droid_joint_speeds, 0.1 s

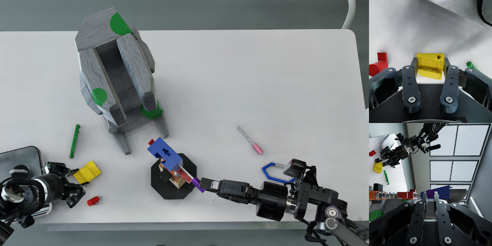R joints 8 -38 47 107 -53 32 13, 257 -25 314, 22 97 -3, 1 3 100, 15. L joints -23 48 -22 -70 -44 6 24, 305 319 17, 33 -39 -86, 76 65 0, 44. Camera 141 18 1183, 28 1 -96, 2 -100 0

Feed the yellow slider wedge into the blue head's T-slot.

[0.08, 0.10, -0.03, -0.08, 0.00, 0.00, -0.04, 0.86, 0.00, 0.00, 0.00, 0.00, 0.00, 0.00, 0.00, 1.00]
